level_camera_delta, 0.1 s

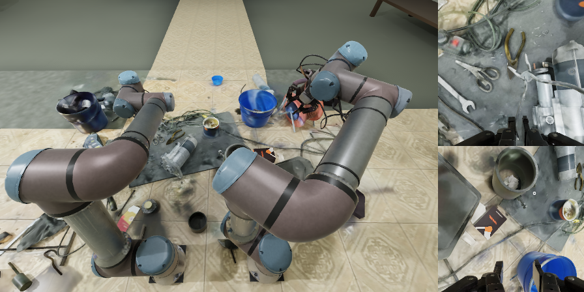R 319 532 651, -23 92 33, -71 -39 59, 40. L -354 718 709, 2 100 6, 86 1 -50, 10. Camera 948, 0 77 63, 100 0 0

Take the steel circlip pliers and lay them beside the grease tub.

R500500500500500500501 L549470545502465500490
